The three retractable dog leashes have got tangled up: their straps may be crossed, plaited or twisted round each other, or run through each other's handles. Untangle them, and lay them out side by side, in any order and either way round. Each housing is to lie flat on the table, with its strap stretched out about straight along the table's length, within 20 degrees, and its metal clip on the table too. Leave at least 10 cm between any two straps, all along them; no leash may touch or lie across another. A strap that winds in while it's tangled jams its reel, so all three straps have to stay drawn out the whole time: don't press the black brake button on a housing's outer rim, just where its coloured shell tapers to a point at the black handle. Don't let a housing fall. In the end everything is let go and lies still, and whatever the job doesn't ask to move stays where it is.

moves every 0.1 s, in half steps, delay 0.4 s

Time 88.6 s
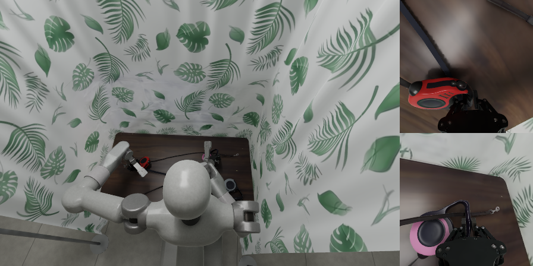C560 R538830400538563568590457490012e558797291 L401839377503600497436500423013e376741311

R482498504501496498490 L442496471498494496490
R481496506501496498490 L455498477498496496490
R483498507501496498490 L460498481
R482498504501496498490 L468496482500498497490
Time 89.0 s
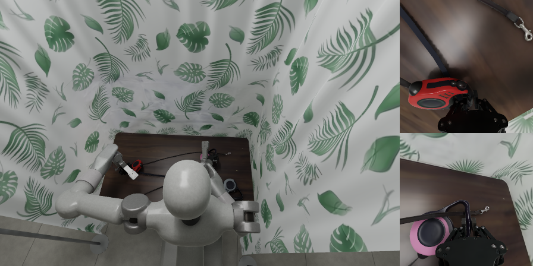C560 R535830401537562569589456491012e558797292 L389838370507600494439500421013e373737306

R482498504501496498490 L467496484500496497490
R488496503 L466498486
R495496504 L467498484500498497490
L467496484
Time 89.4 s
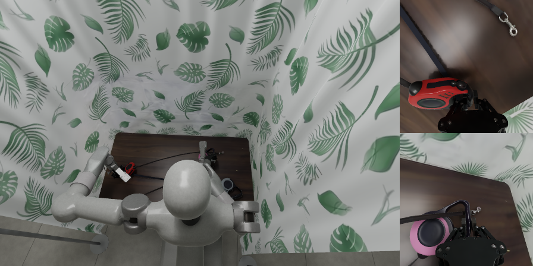C560 R531830402536561570589455494012e557797293 L380838365509599493441499419013e372734302

L468496487500496500490
L471486489
L477474491
L486460500503500502490
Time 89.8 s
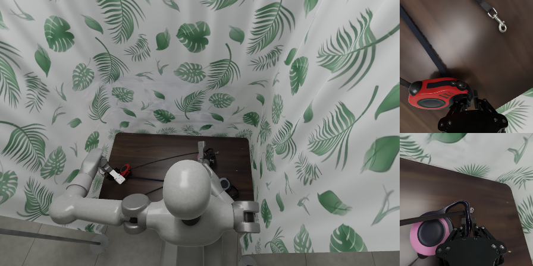C560 R530830402535561571589455495012e556797294 L373838361511599492442500418013e371733300

L496450509
L502450511506500502490
L502454511506500502490
L501472508
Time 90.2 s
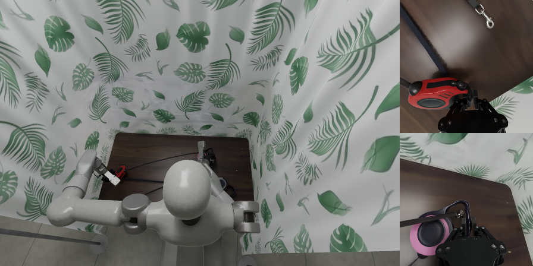C560 R530829402535561571589455494012e556797294 L368835358510599491444498417013e371731297

L503488510
L503494507
L503494507
L503496507
